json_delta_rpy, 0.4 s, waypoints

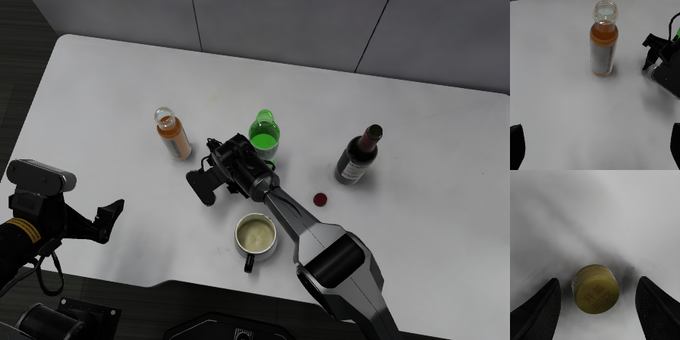R 369 89 21, 14 15 -98, 68 70 21, 52. L 215 268 268, 65 -12 -75, -17 -98 0, 99. Camera 99 -23 864, 33 6 -94, 17 -98 0

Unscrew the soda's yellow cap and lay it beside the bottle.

{"right": {"position": {"x": -26.2, "y": -4.5, "z": 68.7}, "rotation": {"roll": 2.6, "pitch": -0.3, "yaw": -4.4}}, "left": {"position": {"x": -0.1, "y": 0.0, "z": 0.2}}}
